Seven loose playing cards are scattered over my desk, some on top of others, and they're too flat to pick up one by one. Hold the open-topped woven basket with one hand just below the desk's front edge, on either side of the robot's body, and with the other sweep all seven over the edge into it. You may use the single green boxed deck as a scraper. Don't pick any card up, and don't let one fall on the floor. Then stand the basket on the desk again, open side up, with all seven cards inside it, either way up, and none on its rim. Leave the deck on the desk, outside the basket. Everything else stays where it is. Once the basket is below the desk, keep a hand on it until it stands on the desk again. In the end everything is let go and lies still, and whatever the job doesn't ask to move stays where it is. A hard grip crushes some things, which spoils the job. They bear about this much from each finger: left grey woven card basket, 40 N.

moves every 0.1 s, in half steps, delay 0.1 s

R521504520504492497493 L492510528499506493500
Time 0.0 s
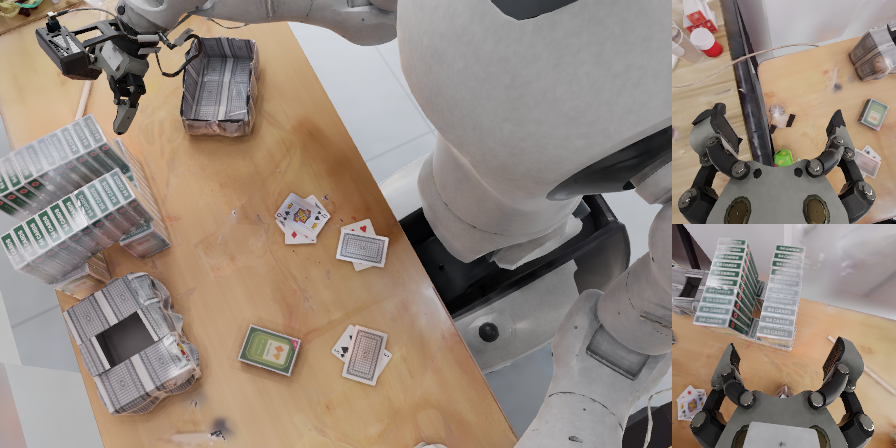C569 R404662355438557446433499574121e514657407 L490664201423561481475500597121e584655269

R543510538509484496493 L485520555500512487500
R531510536508490497500 L485514546500510491500
R532510537508488497490 L486514544500510491491e517496489
R546510542511482497491e523474564 L484522557500512487491e521496482
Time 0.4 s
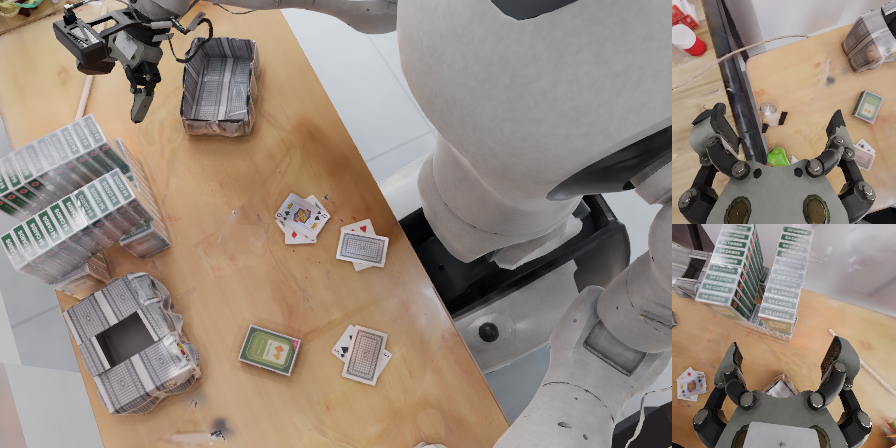C569 R411663361446561442426498567112e517655413 L487667210427567486482501598118e584655269

R550512555513482496494e528464576 L481526571499518484494
R532510535508488497500 L489516544498512490500
R531510536508490497491 L488512541498510490495
R546510542509482496491 L483518554500512487495e505494473
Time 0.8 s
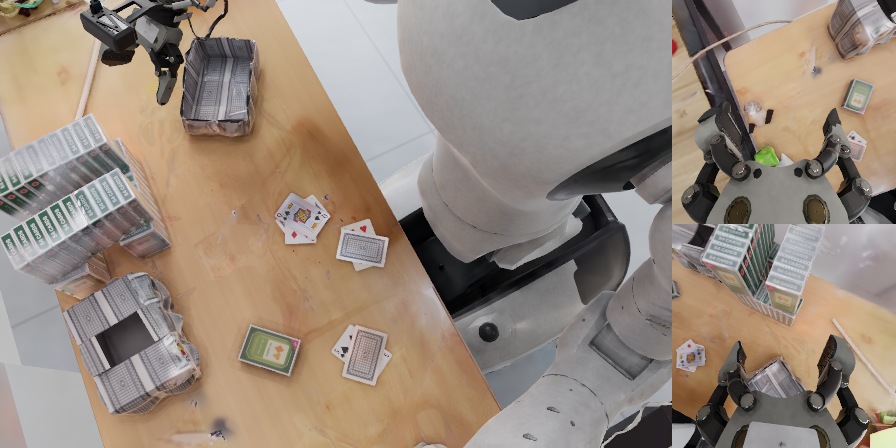C569 R419665368454565440419496558103e521650424 L485672220433574492491503600111e586655267

R551514554513482496493e529448574 L476520568500516487500e504492466
R532510537511490497500e519452564 L487514543498512490500
R538512536512486495489 L487514543499510488494
R547510540509482496491 L483520554498512486494e491494470
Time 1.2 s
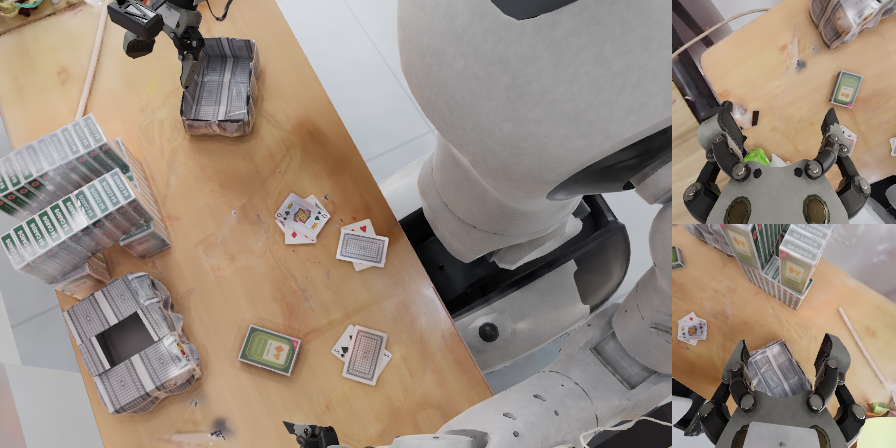C569 R428667376462570439413495549093e526642434 L481675231439580497499503600106e586654263

R552514552512482495494 L477522569500516487500e489492465
R533510535509488496500e519450546 L487516543498512490500
R533510535509488496491e516444547 L487516543498510490495
R547516547512482495491 L483520554498512486495e477492470
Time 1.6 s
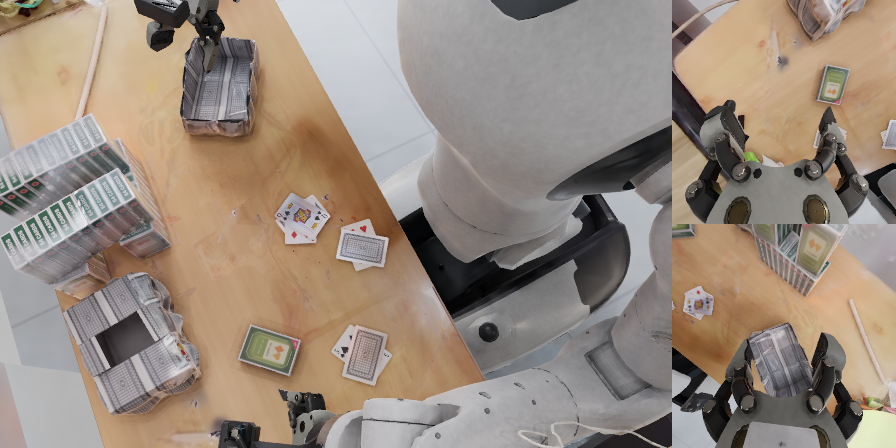C569 R435668383470573439408495540086e530636439 L478678241445584501507503600102e583653259

R554516553512482495493 L477524569501516485500e469488464
R532510535507490495500 L488514541498512490500
R533516533507488495489e510422546 L488516541501510489494
R544522541509482496491e503360572 L483522554500512487494e464490474
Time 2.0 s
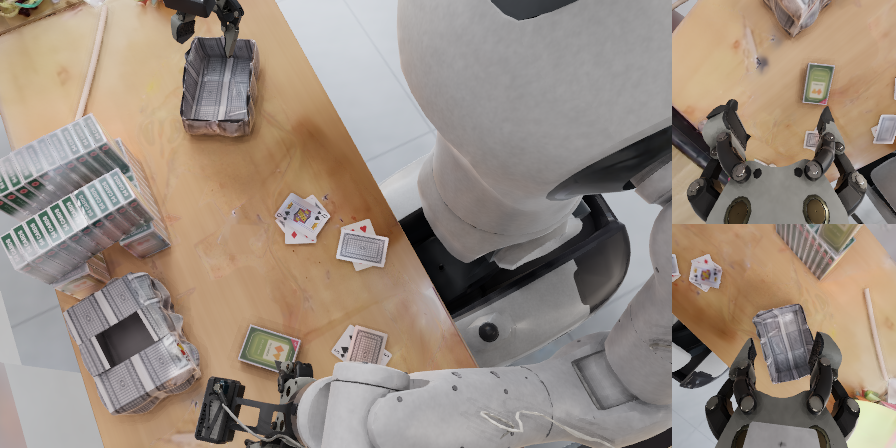C569 R443670390478577440404495529076e534627445 L475682252453588506516502599097e578652254

R559532556515480492494 L478524568499516484500e455484465
R543526538514486491500 L489516539497512489500
R534534529511486492491e481434519 L487520534498510490495
R528540524507484495491e476444515 L489530539499510488495e465486480
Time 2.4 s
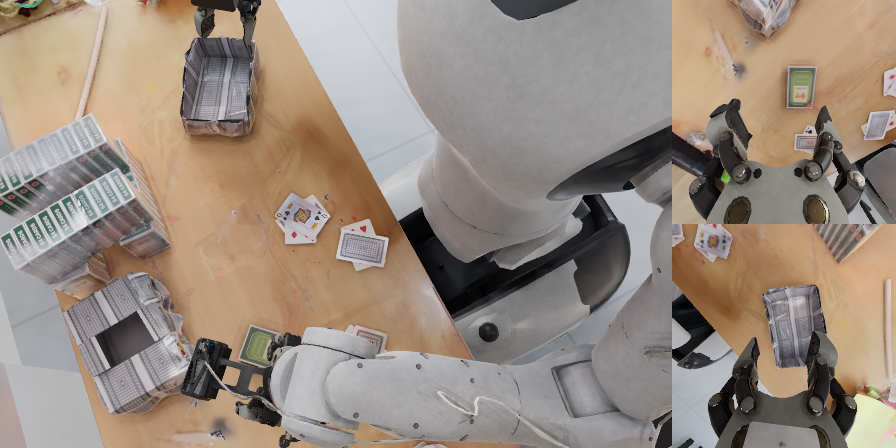C569 R451675398487581443401496516066e533604455 L472687263463592509525500597091e570650250

R531542527508486493494 L487528543501512489500e465484480
R525534522507490495500 L489524530498510490500
R518522514505492496500 L493516517498504495500
R511520506505494496494 L496516512500504496500e486484475
